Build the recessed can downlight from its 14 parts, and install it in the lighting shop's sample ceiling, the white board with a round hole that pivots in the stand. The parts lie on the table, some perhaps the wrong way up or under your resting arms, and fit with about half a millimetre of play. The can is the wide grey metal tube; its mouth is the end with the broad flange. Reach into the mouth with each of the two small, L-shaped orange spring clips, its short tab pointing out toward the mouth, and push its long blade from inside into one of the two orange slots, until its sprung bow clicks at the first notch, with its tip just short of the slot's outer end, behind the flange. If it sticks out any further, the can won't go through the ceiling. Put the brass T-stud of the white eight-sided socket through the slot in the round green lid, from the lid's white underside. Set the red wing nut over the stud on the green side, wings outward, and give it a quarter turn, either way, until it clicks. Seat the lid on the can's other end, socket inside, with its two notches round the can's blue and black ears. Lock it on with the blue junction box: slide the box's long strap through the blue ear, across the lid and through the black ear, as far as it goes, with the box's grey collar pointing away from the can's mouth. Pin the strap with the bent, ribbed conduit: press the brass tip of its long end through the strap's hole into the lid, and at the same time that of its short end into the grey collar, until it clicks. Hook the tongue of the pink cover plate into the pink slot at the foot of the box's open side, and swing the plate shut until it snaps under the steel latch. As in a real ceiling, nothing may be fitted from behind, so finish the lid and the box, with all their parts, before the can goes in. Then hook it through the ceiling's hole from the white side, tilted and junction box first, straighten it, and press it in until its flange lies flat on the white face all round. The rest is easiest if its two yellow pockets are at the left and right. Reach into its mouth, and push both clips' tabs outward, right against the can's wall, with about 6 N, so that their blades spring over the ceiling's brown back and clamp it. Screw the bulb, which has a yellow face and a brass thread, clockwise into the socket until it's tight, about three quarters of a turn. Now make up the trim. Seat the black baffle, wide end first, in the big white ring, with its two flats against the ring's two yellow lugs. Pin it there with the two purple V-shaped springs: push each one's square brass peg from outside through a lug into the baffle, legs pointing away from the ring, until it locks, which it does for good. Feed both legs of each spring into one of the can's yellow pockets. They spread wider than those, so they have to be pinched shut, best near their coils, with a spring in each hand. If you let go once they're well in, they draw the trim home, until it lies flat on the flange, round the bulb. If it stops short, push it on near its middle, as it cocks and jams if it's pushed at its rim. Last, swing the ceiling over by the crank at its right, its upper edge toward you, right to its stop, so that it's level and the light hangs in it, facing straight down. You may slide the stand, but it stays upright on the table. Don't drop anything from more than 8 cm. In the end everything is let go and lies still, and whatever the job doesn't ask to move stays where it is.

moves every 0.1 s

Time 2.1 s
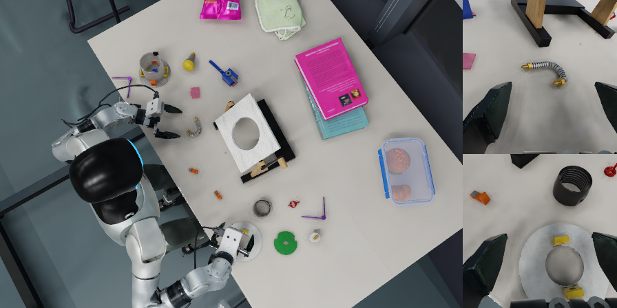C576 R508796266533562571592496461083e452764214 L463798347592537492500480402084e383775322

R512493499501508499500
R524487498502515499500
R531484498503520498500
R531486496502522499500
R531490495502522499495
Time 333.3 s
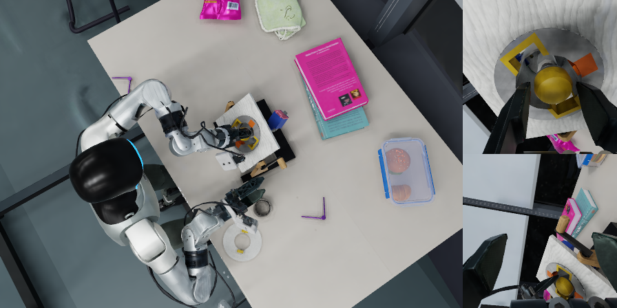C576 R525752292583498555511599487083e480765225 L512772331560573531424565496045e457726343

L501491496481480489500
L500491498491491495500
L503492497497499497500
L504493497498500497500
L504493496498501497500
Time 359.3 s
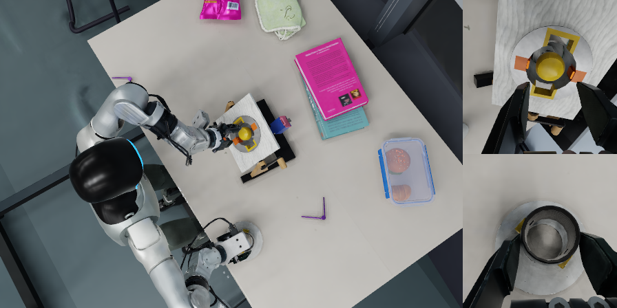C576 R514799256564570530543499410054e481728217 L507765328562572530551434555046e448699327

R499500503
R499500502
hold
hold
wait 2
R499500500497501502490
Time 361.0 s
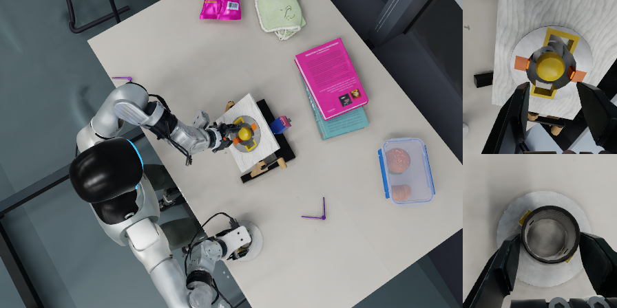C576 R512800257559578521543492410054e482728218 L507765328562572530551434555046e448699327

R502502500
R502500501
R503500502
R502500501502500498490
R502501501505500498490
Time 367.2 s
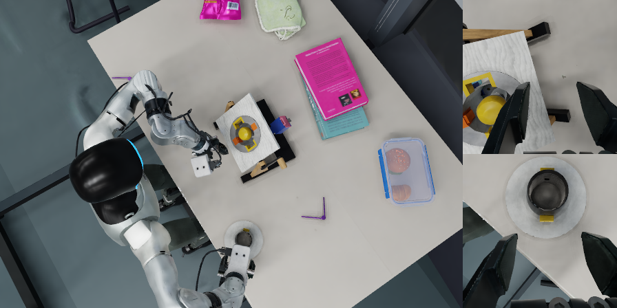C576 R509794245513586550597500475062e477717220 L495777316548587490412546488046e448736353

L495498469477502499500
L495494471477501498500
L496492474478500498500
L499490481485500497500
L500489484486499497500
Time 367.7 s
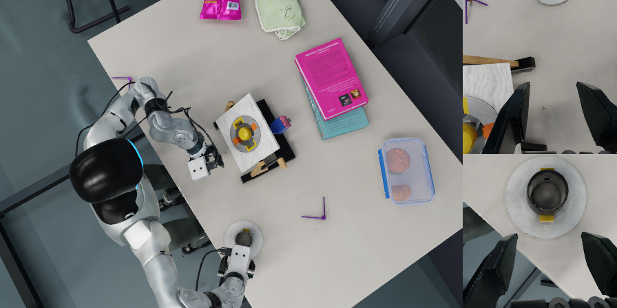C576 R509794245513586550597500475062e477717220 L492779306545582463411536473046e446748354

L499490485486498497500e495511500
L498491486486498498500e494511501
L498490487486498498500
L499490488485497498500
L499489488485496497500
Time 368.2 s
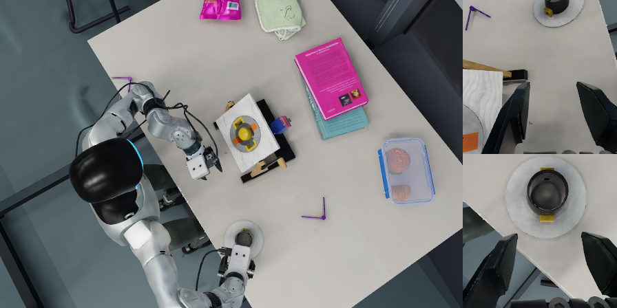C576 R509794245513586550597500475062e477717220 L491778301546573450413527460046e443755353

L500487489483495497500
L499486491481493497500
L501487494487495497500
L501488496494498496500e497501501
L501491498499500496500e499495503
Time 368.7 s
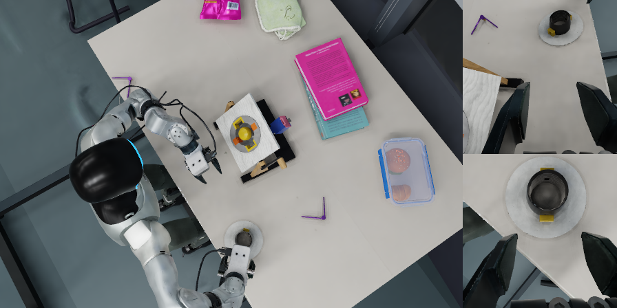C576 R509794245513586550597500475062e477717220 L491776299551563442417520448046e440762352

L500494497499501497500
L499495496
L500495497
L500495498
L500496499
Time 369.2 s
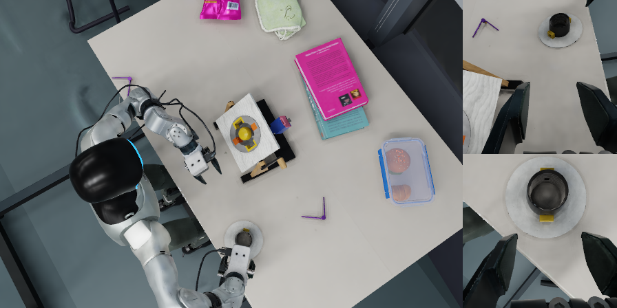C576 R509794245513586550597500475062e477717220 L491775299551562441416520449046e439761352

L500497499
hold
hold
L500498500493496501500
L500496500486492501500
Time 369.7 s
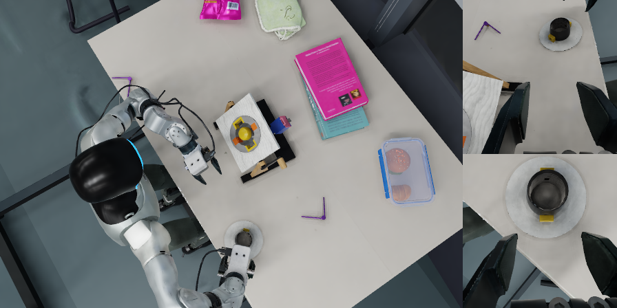C576 R509794245513586550597500475062e477717220 L491774298553559439418518446046e438763352

L500494502482489502500
L501493505483488501500
L501494508483486501500
L501495510484486502500e480514496
L500496512484485502500e479511497
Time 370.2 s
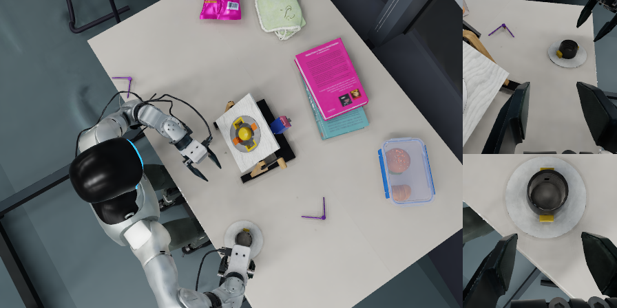C576 R509794245513586550597500475062e477717220 L491772302565544438431500427046e431772348

L500497513484486502500
L500499515484485503500
L499498517485485502500
L497501520486484503500
L496502522487483503500
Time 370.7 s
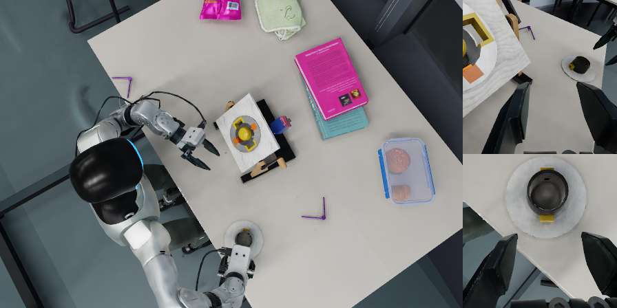C576 R509794245513586550597500475062e477717220 L491772311579534449453479414046e421778344

L495503523488483503500
L493505524488483503500e475506492
L491507525489483504500e473504492
L490508525489483504500
L488509526490483504500
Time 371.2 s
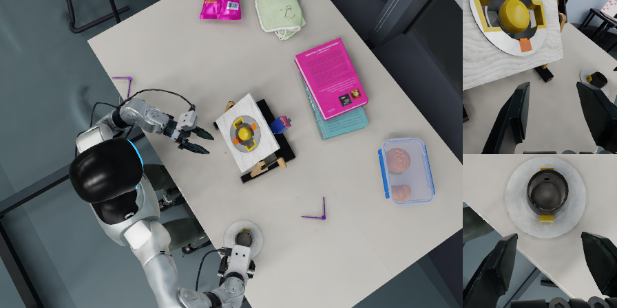C576 R509794245513586550597500475062e477717220 L488776324590532469482462409046e410780339

L486510527490482504500
L484511527491482505500
L482512527492482505500
L479513527493482506500
L477514527493482506500
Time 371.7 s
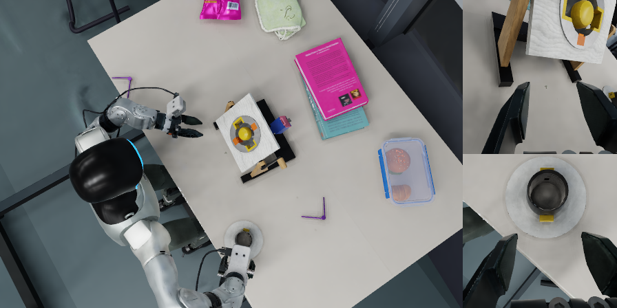C576 R509794245513586550597500475062e477717220 L480782339592538494514452413046e400781333

L484508516495489504500
L483509515496490504500
L479512518496488505500
L481512515496489505500
L480510515496489505500e482493492
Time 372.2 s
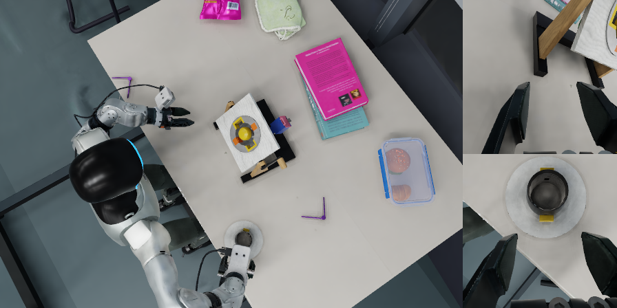C576 R509794245513586550597500475062e477717220 L472786349589543511534450421046e394780329

L476512517496487506500e480491491
L478511514496489505500
L477510515497489505500
L473512516496487506500
L475512514496488506500
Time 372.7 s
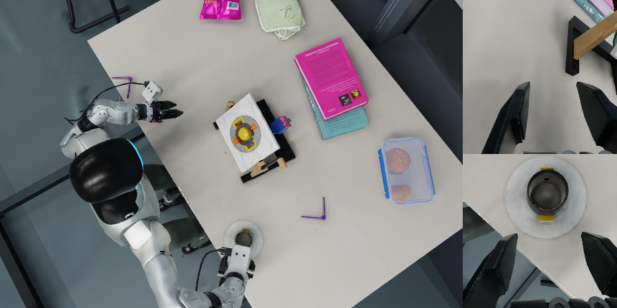C576 R509794245513586550597500475062e477717220 L461790358581551527554451432046e387777325

L473510514497488506500
L469511515498487507500
L471510512498489507500
L470509512498489507500
L466509514498487508500
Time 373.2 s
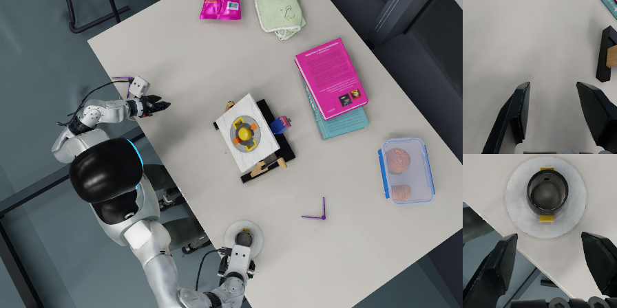C576 R509794245513586550597500475062e477717220 L449793366570558542570456444046e383774321

L468508512498488508500
L468507511498488508500
L464507511498487508500
L466506510499488508500
L465505510499488508500
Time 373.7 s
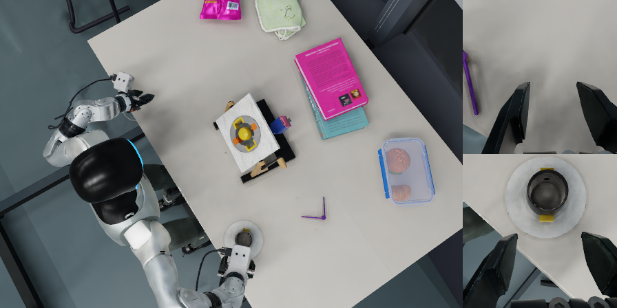C576 R509794245513586550597500475062e477717220 L435795373553565554585464460046e379771318

L465504510499489508500
L465504509499489508500
L476503504499493506500
L480502502499494505500
L480503501499494505500
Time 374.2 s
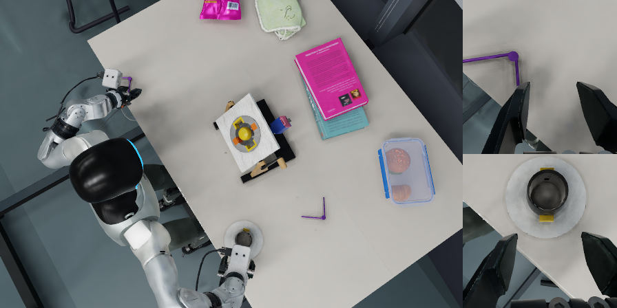C576 R509794245513586550597500475062e477717220 L425795376541568561591471471046e377769316

L480503501499494506500
L482503501499496505500
L485503500499497504500
L486503500499497504500
L487503499499497504500
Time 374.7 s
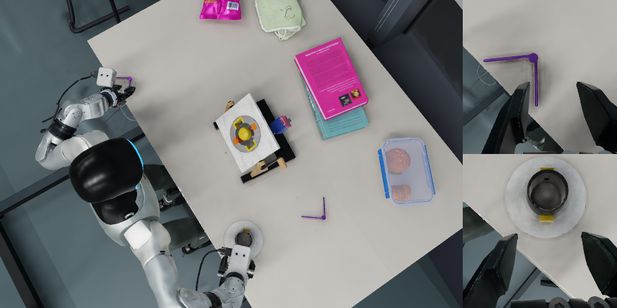C576 R509794245513586550597500475062e477717220 L419795378534569564594475478046e376767315

L486503500499497505500
L486503500499497505500e493490497
L488503499499498504500
L492503498499499503500
L496504496
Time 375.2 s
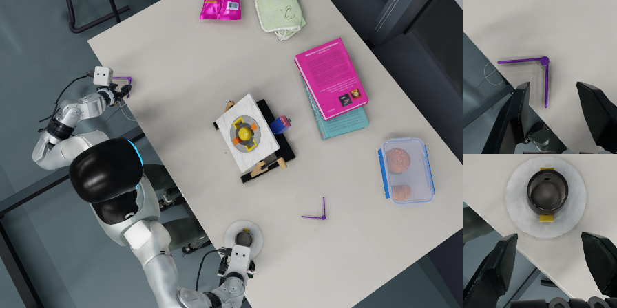C576 R509794245513586550597500475062e477717220 L416795379530569566595477481046e375766315

L496504496498500502500
L495504496498500503500
L495504496498500503500
L497503497
L499502498
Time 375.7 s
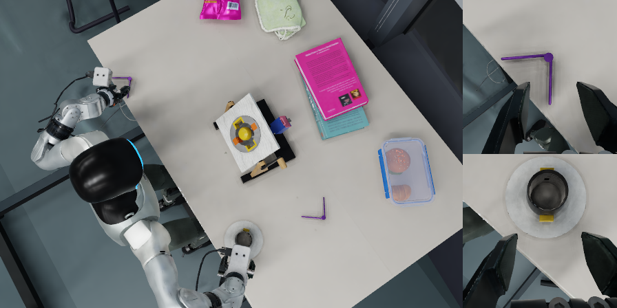C576 R509794245513586550597500475062e477717220 L415796378528571565596479481046e374765314

hold
hold
hold
hold
R501508504500500500487 L503506506500501500487
R502514508500500500487 L505511510500501500487
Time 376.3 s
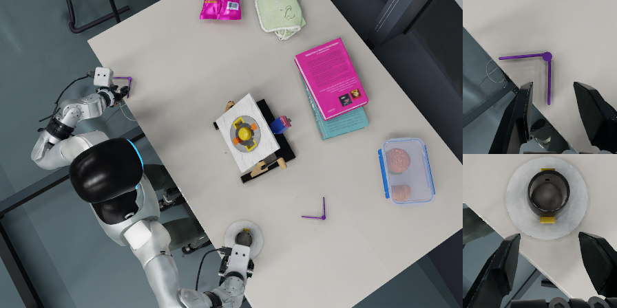C576 R509795245513586550597500475056e477717220 L415796378529571564596479481040e374765315

R502514508499500500493 L504512511500500500494
R503512506499500500483 L502511509500499500484
R503511506499500500484 L502510509500500500484
R502510506500499500492 L502508508500500500492
R503508505 L502507507
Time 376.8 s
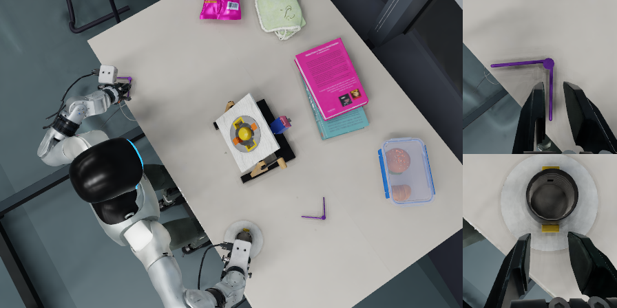C576 R509801249512586549597501475034e480722219 L417801383529571564596478480018e377768318

R503507505 L503506507
R502505504 L502504505
R502505504 L501504505
R502505505 L502505505
R502505505 L502504505
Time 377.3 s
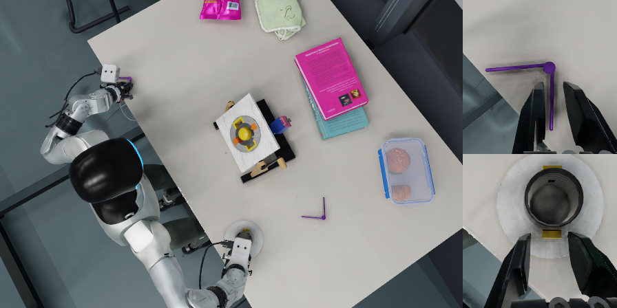C576 R509804250512586549597501475034e481724219 L418803384529571564596478481018e378770320

R502503503 L501502504
R502501502 L500501503
R502500502 L501500502
R501500502
R501500503501500499474 L501499501501500500481
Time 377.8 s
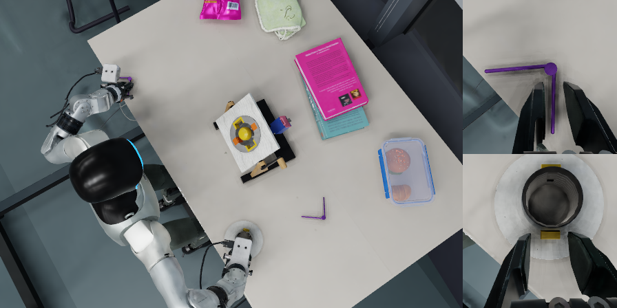C576 R510804250512586549597501474034e481725219 L418804385529572564596478481018e378770320

R501500503501500499474 L501499502501500500481
R500499502501500499487 L501499501501500500495
R500499502501499500490
R499500502500499500490
R499500501500500500490
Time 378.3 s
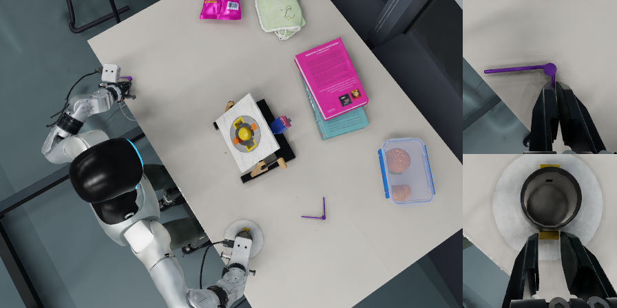C576 R510804250513586549597500475019e481725219 L418804385529571564596479481003e378770320

hold
hold
hold
hold
R498488504501497500490 L505485501502502500497
R496475510502494500490 L511470502504504500497
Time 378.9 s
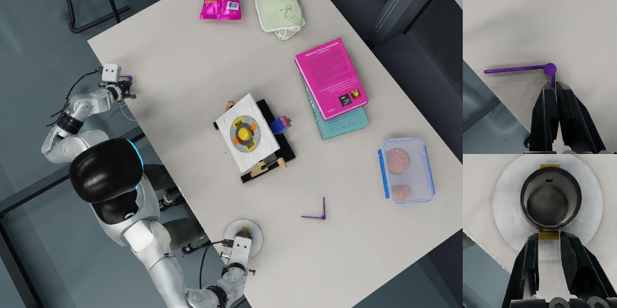C576 R510803251513586550597500475019e481724219 L419803385529571565596480480003e378770320

R492479523505489501490 L524467502508508499497
R489490534508485502490 L532473502511511498498
R490498528507487502490 L527484501509509499498
R490498528506485500490 L526485501512510500498
R488497533507482499490 L530483500514512499498
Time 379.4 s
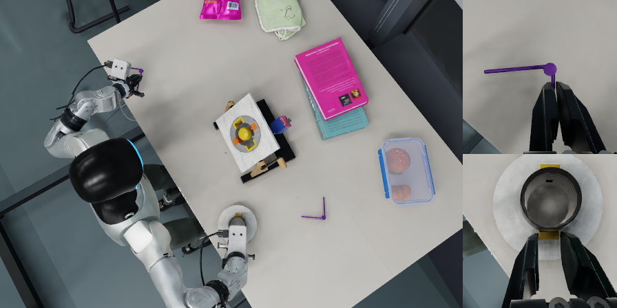C576 R506798262501581559600502496019e482724220 L431791386541559570591482462003e380770325

R485495538508478499490 L534479499517513498498
R485494537508478498490 L534479498518513499498
R485492535508478497490 L533478497519513498498
R484491534508478496490 L532478495519513498498
R484490532507478496490 L531477493519512497498
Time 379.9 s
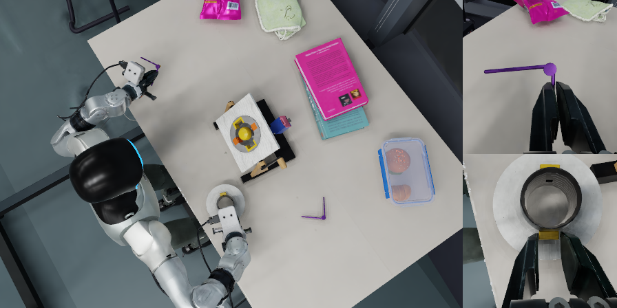C576 R500796278483574565596498528019e486731221 L446781385557537574581493442003e383773327

R484490531507477495490 L530477492519512497498
R484490529506478494490 L529476491519512496498
R484489528506478493490 L528476490520512496498
R484489527506478492490 L526475488520512496498e500498506
R484488526506478492490 L525476486520511496498e500497507
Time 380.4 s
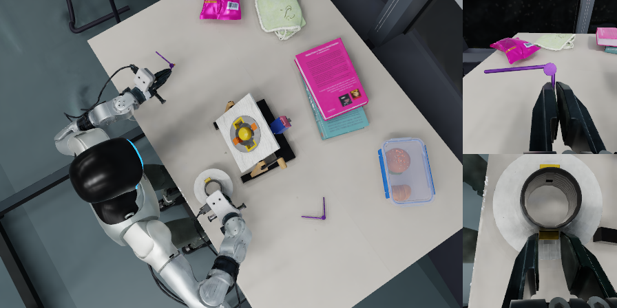C576 R493792290468571563581486557019e490736224 L458771381571512569569508428003e385774328

R485488525506478491490 L523477485520511496498
R486488524506479491490 L522478484520511495497
R491491516504486494490 L521478483520511495497
R495494508503494497490 L520478482520511495497
R498496504502498499490 L518479481520511495497
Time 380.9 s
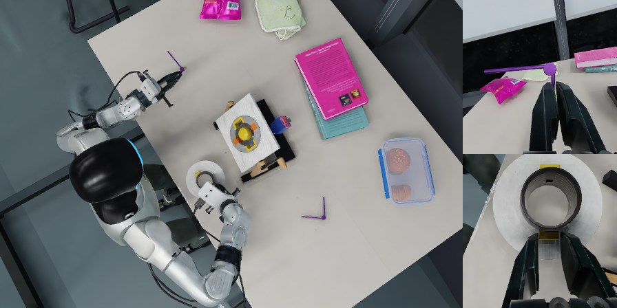C576 R489790296461571558566477572019e493739228 L467761374581488557558525422003e387775330

R498495504 L518479480520511495497
R499495504 L516481479520511495497
R499495504 L515482478520511495497
R498496504 L513484477520511495497
R498497503 L513483477520511495497
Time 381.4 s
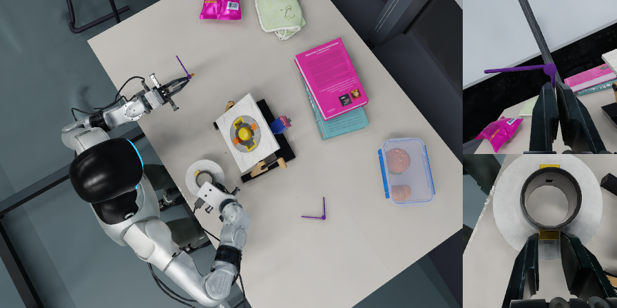C576 R489789296461571559565476572019e493739228 L473753367587469539549542424003e389775332

R499498502 L511485476520510495497
L510487476520510495497
L508489475520510495497
L508489475519511495497
L505493483513507497497
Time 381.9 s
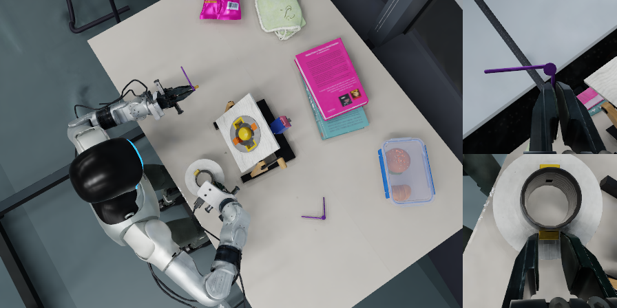C576 R488789297461570559565476572019e493739228 L477747356588453511542562434003e393776336

L504495485511506497497
L503496486511506497497
L503495485512507497497
L502497491507504498497
L502498492506503498497
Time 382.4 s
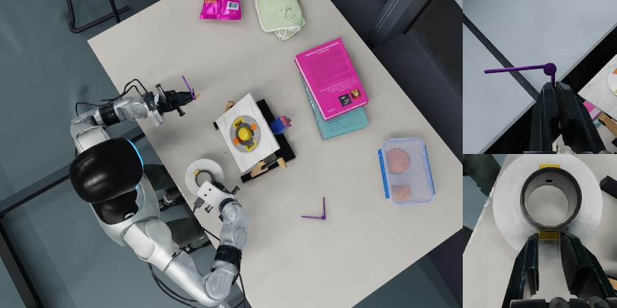C576 R488789297461570559565476572019e493739228 L478745350587450497539571441003e395775339

L502497493506503498497
L502496492507504498497
L502496492506504498497
L502497492506504498497
L501497494505503498497
